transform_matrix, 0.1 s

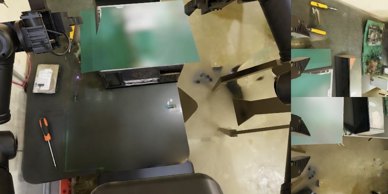R 650 -249 249, 45 1 -89, 0 -100 -1, 45. L 649 210 255, 67 -1 -74, 2 -100 3, 45. Camera 151 -4 817, 31 -4 -95, -11 -99 0
right matrix: 0.893 0.004 0.450 0.650 0.000 -1.000 0.009 -0.249 0.450 -0.008 -0.893 0.249; gripper: 0.045
left matrix: 0.742 0.021 0.670 0.649 0.033 -0.999 -0.006 0.210 0.670 0.027 -0.742 0.255; gripper: 0.045

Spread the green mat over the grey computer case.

done
